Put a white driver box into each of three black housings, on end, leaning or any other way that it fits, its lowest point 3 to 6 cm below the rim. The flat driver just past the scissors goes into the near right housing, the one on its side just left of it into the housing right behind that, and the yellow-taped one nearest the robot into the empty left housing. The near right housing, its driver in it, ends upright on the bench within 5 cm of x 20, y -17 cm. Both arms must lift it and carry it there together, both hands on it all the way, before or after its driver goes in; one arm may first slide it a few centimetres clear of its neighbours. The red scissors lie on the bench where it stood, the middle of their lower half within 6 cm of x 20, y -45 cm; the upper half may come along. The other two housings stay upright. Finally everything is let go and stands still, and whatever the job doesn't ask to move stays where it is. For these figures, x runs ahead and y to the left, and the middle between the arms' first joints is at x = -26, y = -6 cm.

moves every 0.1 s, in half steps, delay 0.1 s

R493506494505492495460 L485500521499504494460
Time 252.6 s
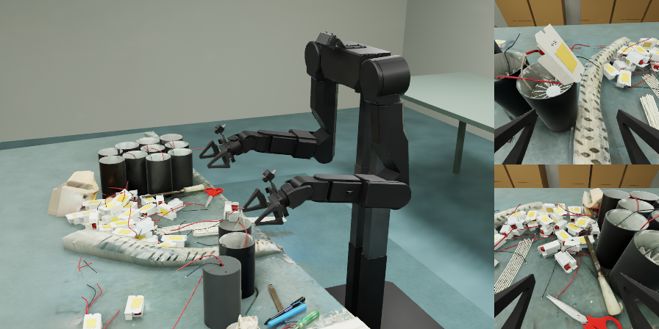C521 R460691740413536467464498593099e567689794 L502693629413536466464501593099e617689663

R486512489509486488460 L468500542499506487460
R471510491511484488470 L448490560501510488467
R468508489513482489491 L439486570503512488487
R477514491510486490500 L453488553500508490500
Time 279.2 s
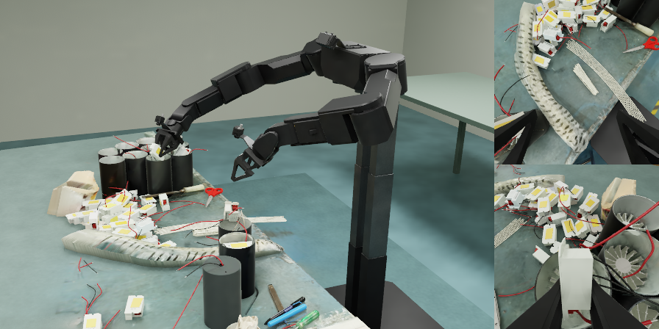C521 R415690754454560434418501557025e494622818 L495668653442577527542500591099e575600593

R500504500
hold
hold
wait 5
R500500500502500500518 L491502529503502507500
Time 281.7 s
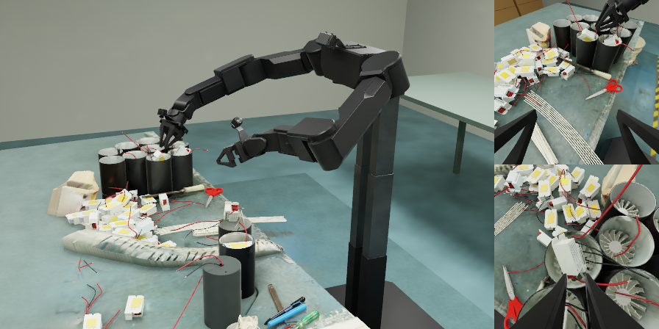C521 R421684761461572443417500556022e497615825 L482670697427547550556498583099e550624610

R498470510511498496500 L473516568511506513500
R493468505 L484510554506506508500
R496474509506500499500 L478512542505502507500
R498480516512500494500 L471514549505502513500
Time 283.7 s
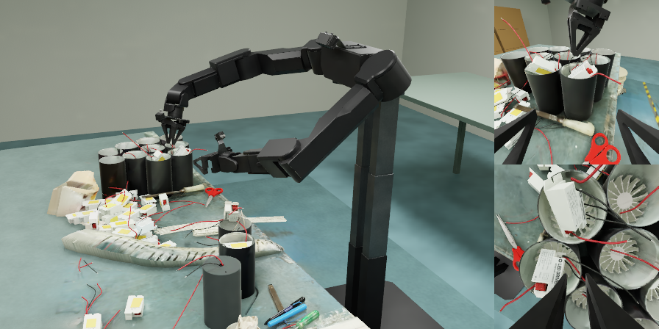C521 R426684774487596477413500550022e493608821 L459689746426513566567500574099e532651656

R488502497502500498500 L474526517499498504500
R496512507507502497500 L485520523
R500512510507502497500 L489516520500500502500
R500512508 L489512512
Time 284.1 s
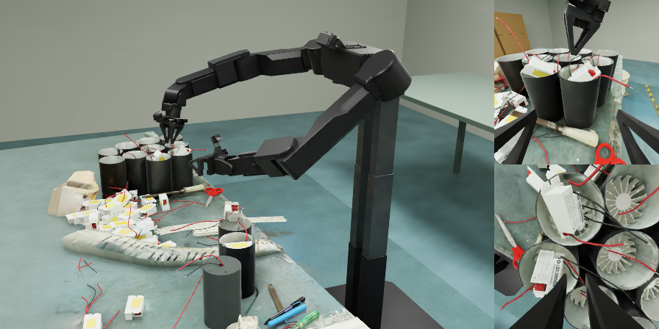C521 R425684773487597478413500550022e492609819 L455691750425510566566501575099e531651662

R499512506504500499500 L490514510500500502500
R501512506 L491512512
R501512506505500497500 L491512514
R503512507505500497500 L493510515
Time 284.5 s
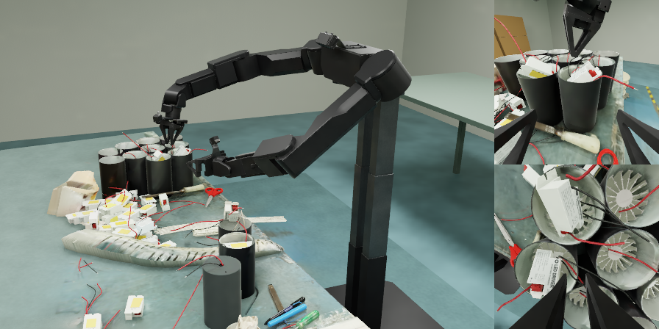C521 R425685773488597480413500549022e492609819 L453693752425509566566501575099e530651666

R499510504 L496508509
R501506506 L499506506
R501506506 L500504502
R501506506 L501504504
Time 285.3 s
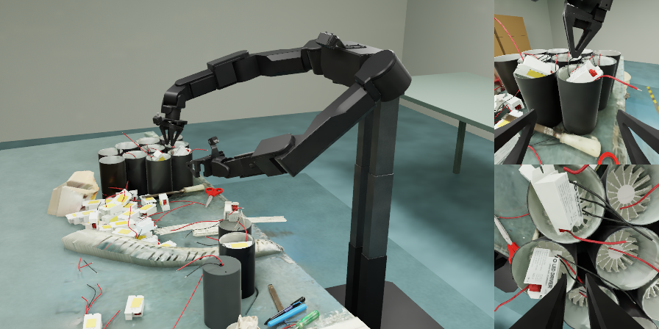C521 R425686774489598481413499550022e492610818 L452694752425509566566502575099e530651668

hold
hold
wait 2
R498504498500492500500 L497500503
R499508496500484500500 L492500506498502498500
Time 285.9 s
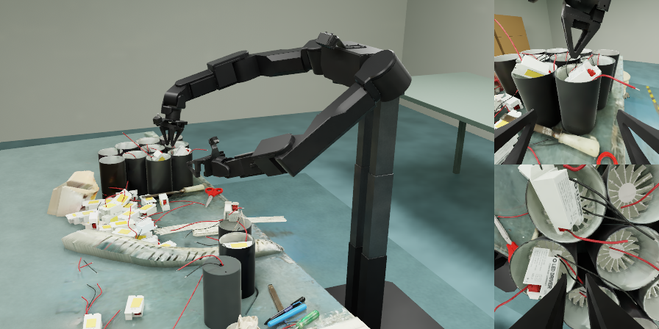C521 R425687774489598481413499548022e491610818 L453694753425509566566502575099e530651668

R495514495500490500500 L492498510
R494514499500496500500 L486492509497500497500
R497518503 L484492509
R499522504 L482488506496500499500
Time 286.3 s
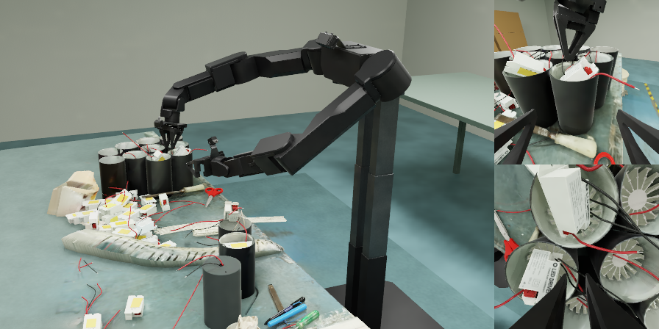C521 R425690773490598481409499542022e490611815 L452696756427512567567501574099e529651671

R502520502 L483486504
R502512500 L484484500
R500510500 L484488500498498498500
R500514502 L483488504
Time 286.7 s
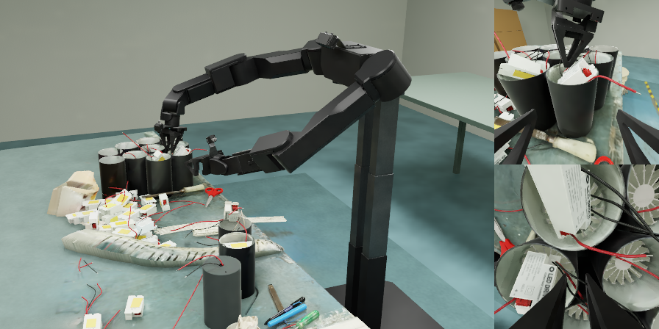C521 R425693773490598481409499542022e489612813 L451696757427516566567502574099e528650673

R502518502 L480482506498500500500
R502514500 L481482504
R502506500 L482482496
L487488493
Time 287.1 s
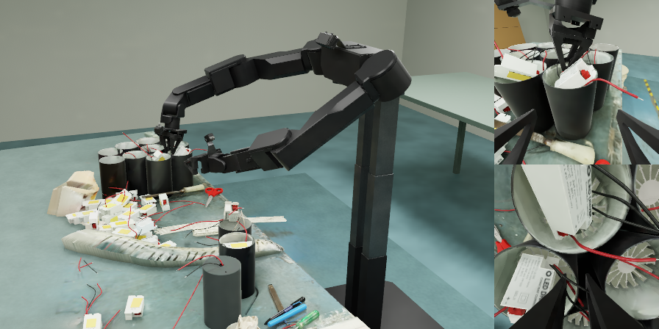C521 R425695773491598481409500542022e489613813 L450695759427517567568502573099e528649675

L489488493
L489488493
L489488493
L491490496
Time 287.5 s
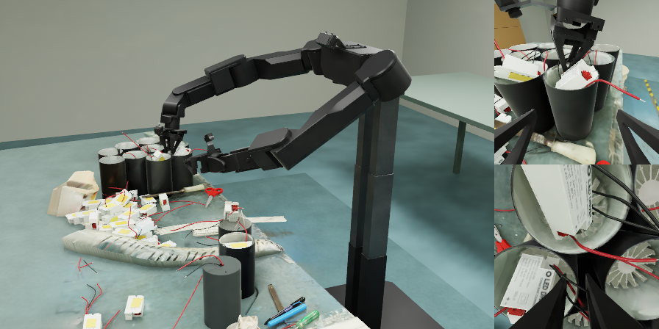C521 R425695773491598481409500542022e489613813 L449695759427517567568502574099e527649675

L495494497
hold
hold
R500500502500500500478
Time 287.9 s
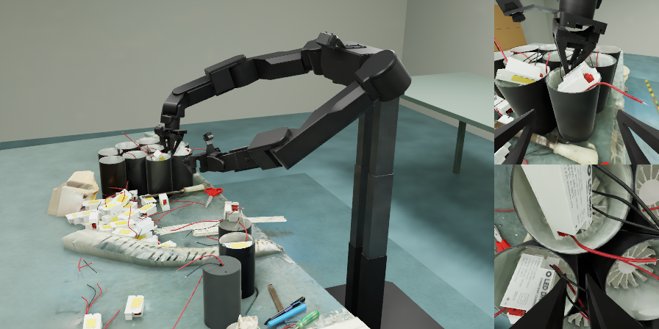C521 R425695773491598481409500542022e489613813 L449694759427516566568502574099e527648675

R500500502500500500478
R500500502500500500492
hold
hold
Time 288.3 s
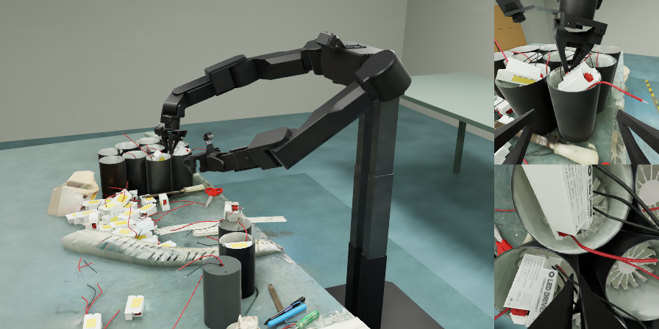C521 R425695773491598481409500542005e489613813 L449694759427516566568502574099e527648675

hold
R500496498505500505496
R503492497508500510496
R518484486513496515496
R524480483516498520496
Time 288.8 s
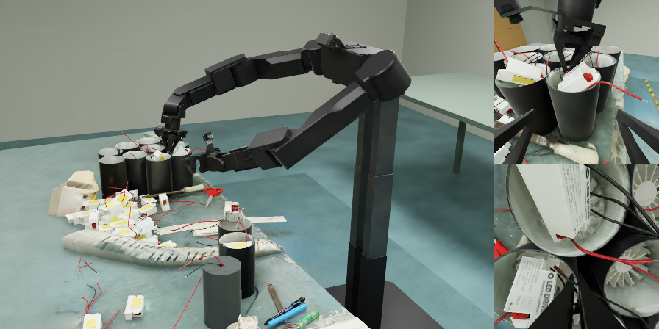C521 R424695773485598486410493543005e490613814 L449694759427516566568502574099e527648675

R533476473516496522496
R537478471514494520496
R532484476508494512496
R527488479506494508496
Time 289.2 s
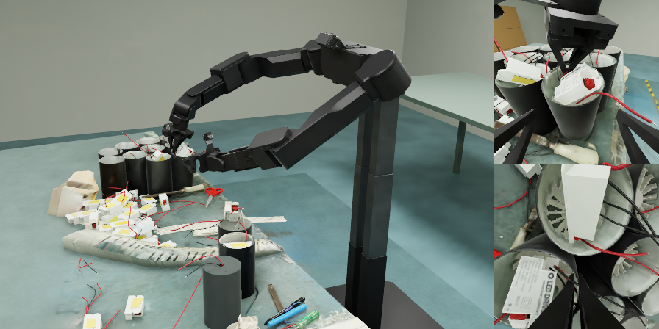C521 R429692769471596498413474542005e493612819 L449694759427516566568502574099e527648675

R520488484508496510496
R518488484506498510496
R517490487505498507496
R515492489503498505496
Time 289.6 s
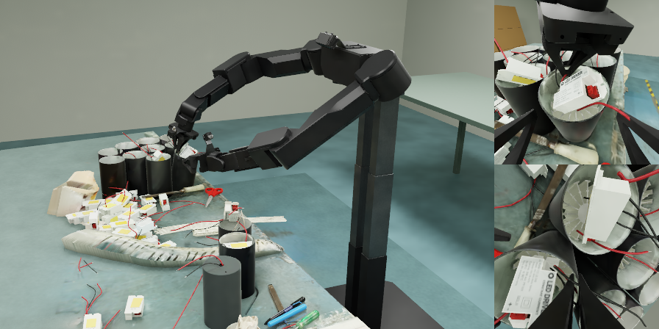C521 R432691767465593504414466539005e493612820 L449694759427516566568502574099e527648675

R514492491505498505496
R512492490505498507496
R512492490505498507496
R510494492
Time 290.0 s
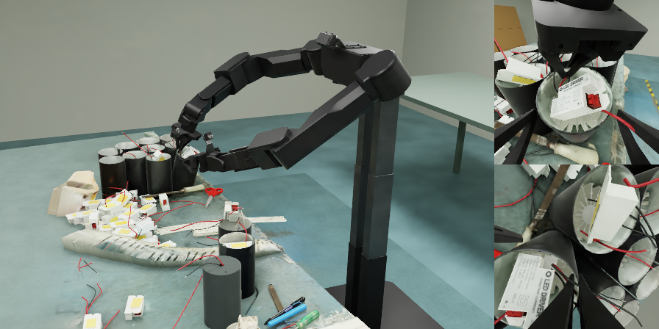C521 R434690765461592507416461537005e493613820 L449694759427516566568502574099e527648675

R505494495
R502496498
R502496498
R502496498
R502496498
R502496498
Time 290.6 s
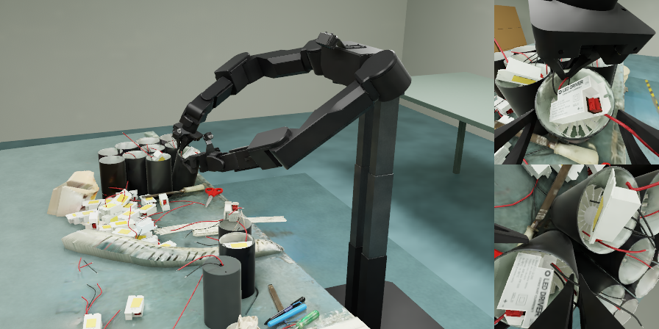C521 R435690765460591508416460536005e493613820 L449694759427516566568502574099e527648675

R500496500
R498496500
R498496502
R498496502
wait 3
R498498502500500500514 L500500500500500500492
R500500502500500500496 L500500500500500500492
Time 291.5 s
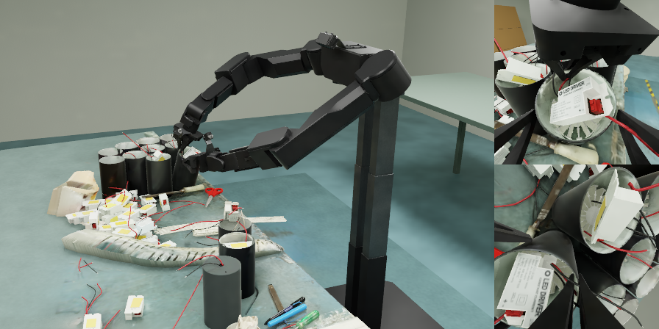C521 R435690764460591508416460536006e493613820 L449694759427516566568502574097e527648675

R500500502500500500494 L500500500500500500485
L500500500500500500485
L498500498500500500485
L498500498500500500485
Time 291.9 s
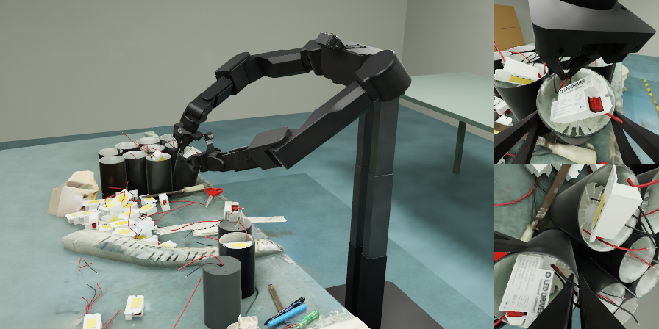C521 R435690765460591508416460536006e494613821 L449694759428517567568502573084e527648675

R501500496500500500514 L498500500498500500492
R501502496500500500496 L498500500498500500492
R501482496498500500494 L498480498500498500492
R500462498 L500462498
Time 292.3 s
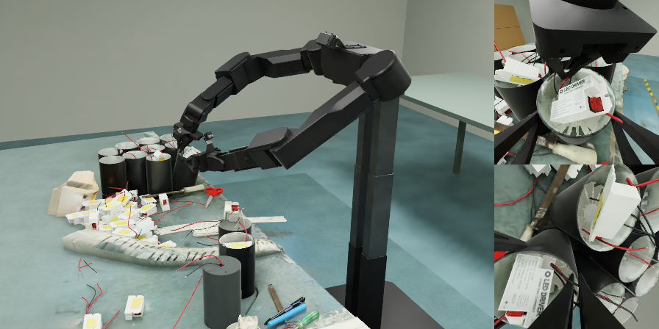C521 R435690765460591508416459537005e494612821 L449694759428518567568502573084e527647674

R502440492 L500440498
R497420485 L496422491
R506436464492498500496 L505434470498500500490
R518462447489498495514 L519456451495500493490
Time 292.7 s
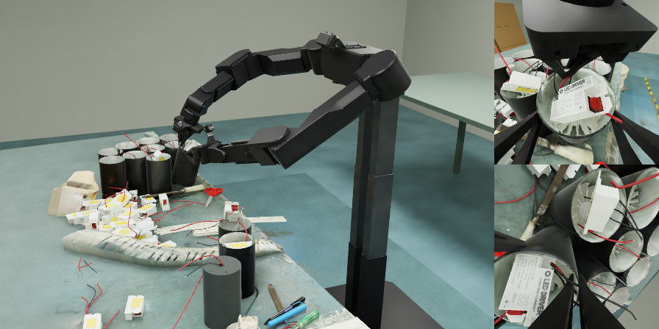C521 R436682765461592509416461537005e494609822 L450686759428520566568503573084e526645669

R529484433488498491496 L529476437496500491490e519502416
R529490427488498491494 L529482433494500492490e525504417
R526496428490498492500 L534478440495500493490
R531502433488498489500 L539482445496502491490
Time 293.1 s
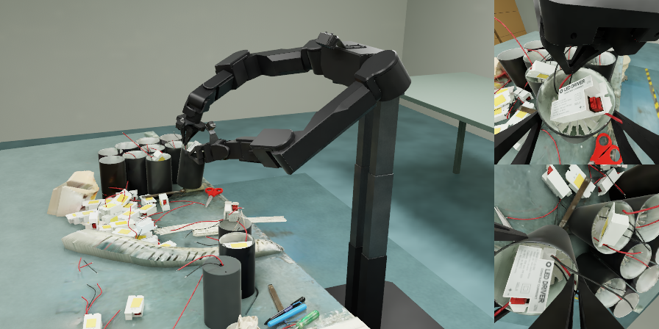C521 R443680752469595502413470539004e492610818 L456684745429532563567502574084e529644653

R532500431486500489500 L537484443494502490490
R532502431488500489497 L539486443494502490490
R534506432488498489497 L539490443494502492490
R534510430488498489497 L542494442494504492490
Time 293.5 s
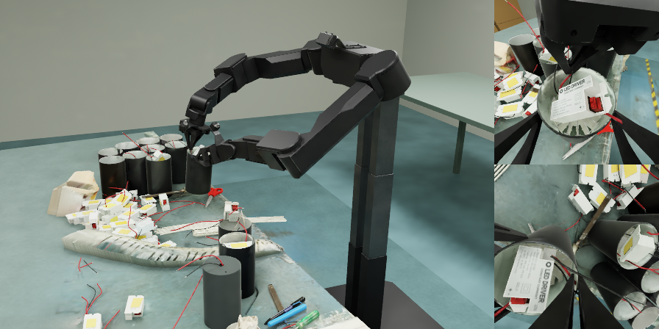C521 R449681740476597494411481541004e489613813 L463683732432541561567501574084e534642640

R538514431490500492497 L542498442494504492490e538498439
R538514431492500492497 L542498440495502493490e542502440
R527508455495498495497 L528494467
R528512457495498493497 L531498470500502498490
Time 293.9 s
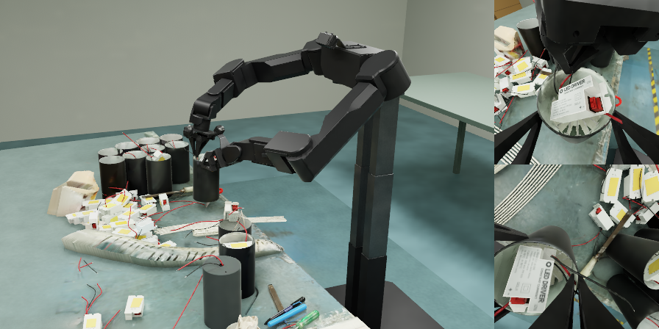C521 R454683729481598489410487541004e487617807 L468684721435548559567502574084e539640630

R534516448494500492497 L536502459497502495490
R529514453495500493497 L532500466
R528518457495498493497e491508469 L531506470499502496490
R524520464495500493497e492506472 L528510476499502496490
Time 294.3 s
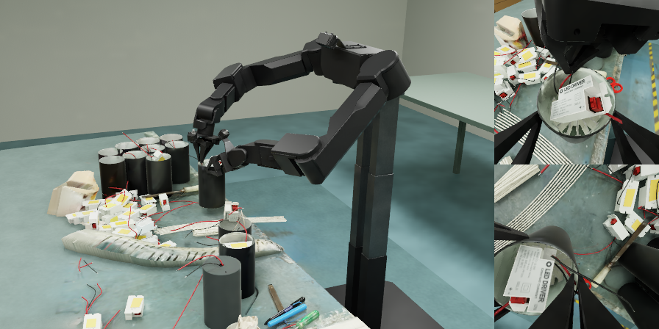C521 R459685720485598485410493543004e486620801 L473686712436552557567501574084e544639623

R521518470 L525508479499502496490
R514520474 L515512487
R507526485 L510520500e515520499
R507530489 L508526500e514524503
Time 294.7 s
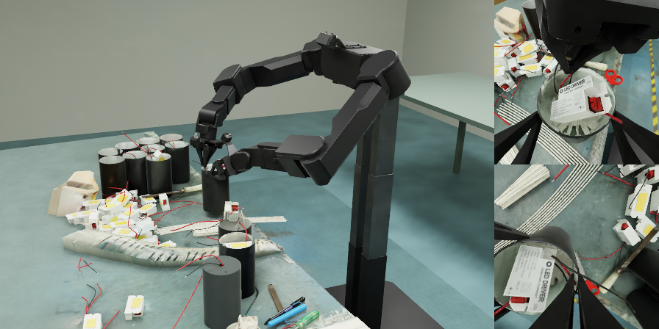C521 R462688716486598484409494542004e485621798 L476689708437554557568501574084e547639620

R508530492 L508524500
R506522491 L504516501
R501518494 L502512502
R501520494 L501514504
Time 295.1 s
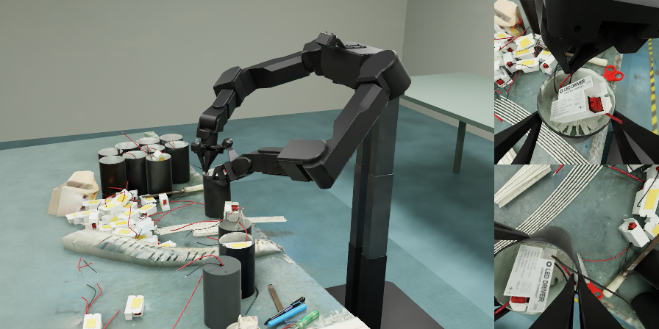C521 R463692716487598485409495542004e485623797 L477692708438554557567500574084e548641620

R503524497 L503516505
R502526498 L503516507
R502524498 L506516510
R506524499 L508516510
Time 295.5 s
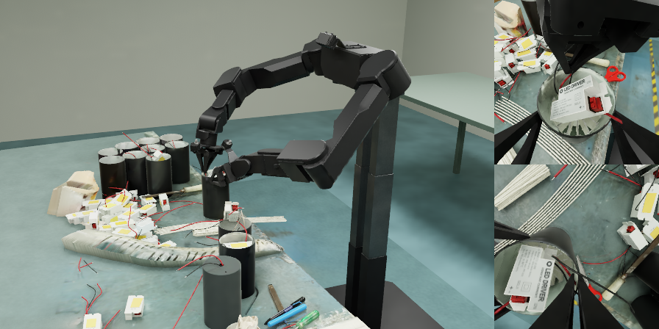C521 R462692715486598483409494541004e485623797 L476693707437553557567501574084e548642620

R506524499 L508514510
R506524499 L508514510
R506524499 L508514510
R506524499 L508514510
R508524500 L506510510
R510524502 L508508512
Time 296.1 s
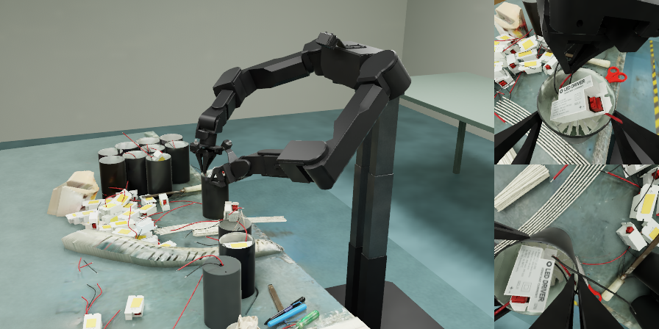C521 R462692715486598483409494542004e485623796 L476693707436552557567501574084e549642621

R510524502 L508508512
R510524502 L508508512
R510524502 L508508512
R510524502 L508508512
R510524502 L508508512
R510524502 L508508512
R510524502 L508508512
R510524502 L508508512
R506514499501502496517 L503504503500502498517
R505506497501502496517 L501500496500502498517
R504502499501500496513 L501496494500500498512
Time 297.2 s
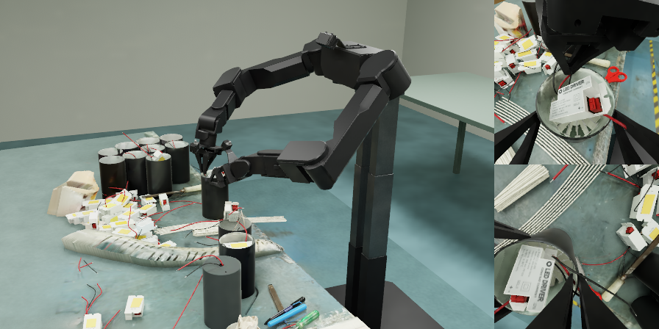C521 R462693715487598484409494542018e485623796 L476694707437552557568501574097e549642621

R496492499 L504490491
R491464502 L517482481
R485434505500504500500 L527472473
R480436500497504503500 L522476474
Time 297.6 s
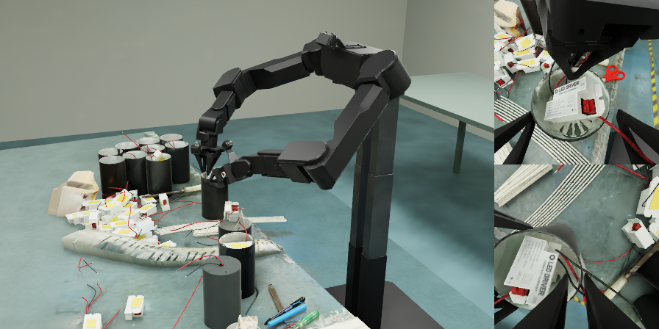C521 R463692716490599487409496542019e485623797 L478693706438553557568500573098e550642619

R457462509487516511500 L525470469
R442502528485528511500 L533462460
R460512534493520505500 L529464463
R461530536493522503488 L517468463501492504500
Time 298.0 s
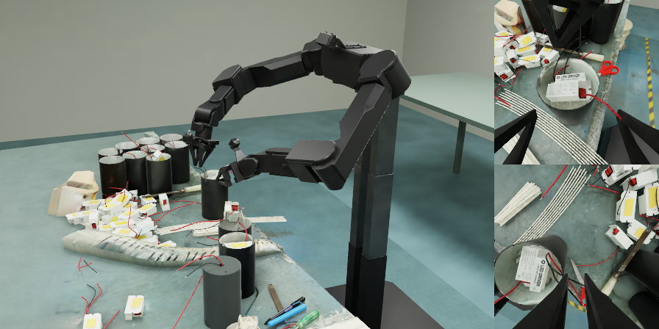C521 R456688717482596480415495552019e486622799 L484690700438554557568500573098e555640614

R447532535488528508488 L513466468501488504500
R452532540493526505500 L520468482503492503500
R453540543495524503500 L521480472503488503500e537508480
R451546536492524506500 L519486469502484502500e541514483
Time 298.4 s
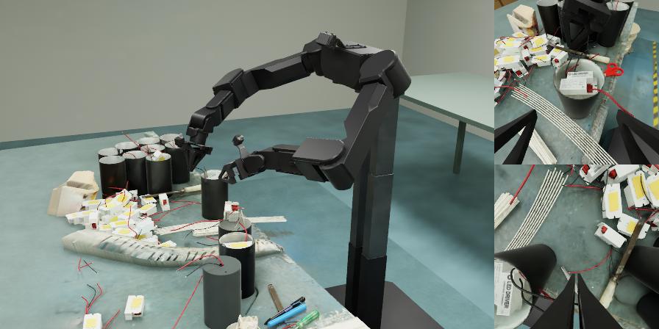C521 R449693720476594475422496563003e488626802 L485686696433552553562501578098e559639610

R455552537495524505500 L522486476503486503500
R464560533495520503500 L517480477503488505500
R465564527495520503500 L516482473501486504500
R470570522496520501500 L517484471502486502500
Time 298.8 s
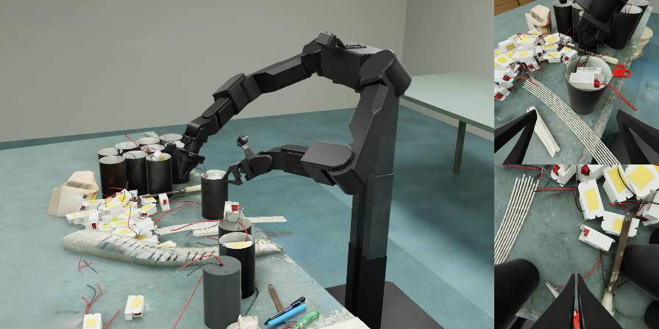C521 R440703726467591474432497573003e490631802 L487685692427550546553501585098e564641609

R483548513496512499500 L517488481502492500500
R482548514496512501500 L515484479502490502500
R472554514493516505500 L515482471501484504500
R480566516496518499500 L518484473503486503500
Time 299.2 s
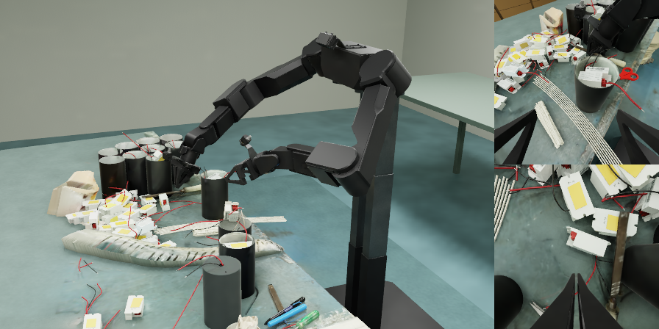C521 R435712728462588473439498579003e491637800 L489683688422549539545502589098e567643607

R486566509498512498500e512542472 L521484470503484503500
R480556500e508536465 L521478462503480505500
R477540495 L525478461503478505500
R477528495 L525480461501478504500
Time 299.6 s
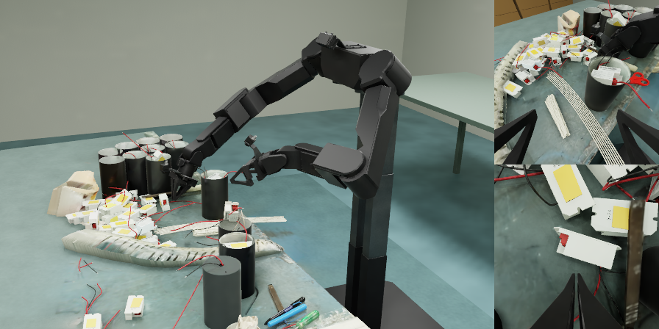C521 R432725727461588472443500582003e493644794 L492681680415546526530502595098e572645606

R482512500 L518484482502490502500
R478500499 L517484481503490503500e526508495
R477492493 L515484471501484504500e528510496
R478492489 L518488473502486502500
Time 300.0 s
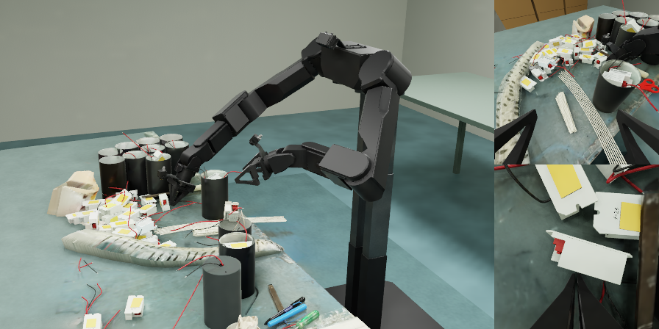C521 R431728727462589473443500582003e493645790 L494679677412544519521501598098e575647606

R500500500500500500500 L500500500500500500500
R500500500500500500500 L500500500500500500500
R500496498 L500498490
L501498494
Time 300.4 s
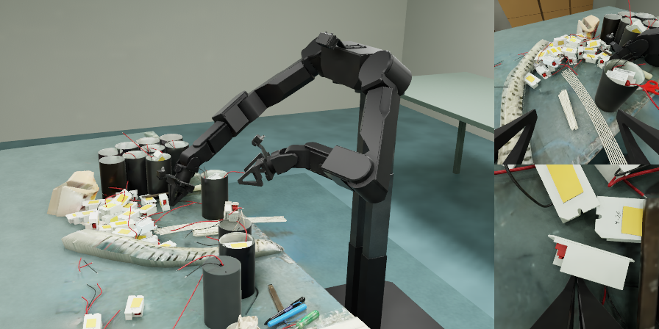C521 R431728726462589473443501582003e492645789 L496679676411544516518501598098e577648607

R499498504 L503498497
L503498497
R496490501 L503498497
R494484501 L503496497
R485480495 L501496496
R477482493
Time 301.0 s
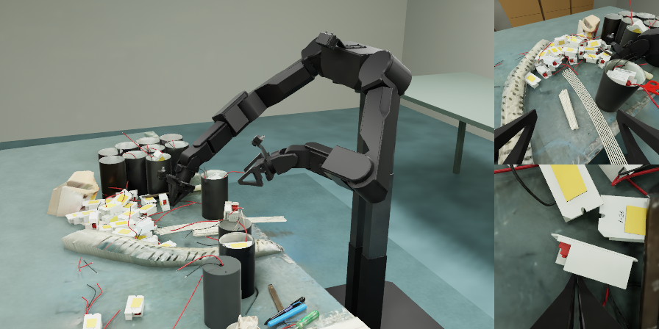C521 R432728725463589473443501582003e492645788 L496679676411544516518501598098e577648607

R472484490
R466482486
R473482482
R479484485
